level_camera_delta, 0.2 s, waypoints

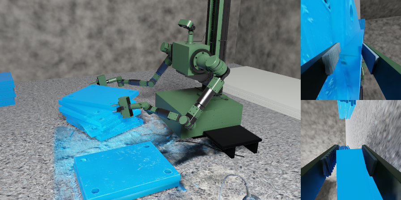R -564 746 2416, -91 20 -36, 19 98 8, 45. L -276 742 1849, -84 27 46, -22 -96 18, 42. Camera 965, 0 34 94, 100 0 0

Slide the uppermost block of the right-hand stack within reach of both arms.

R509497504499502500455 L501498500500503500458
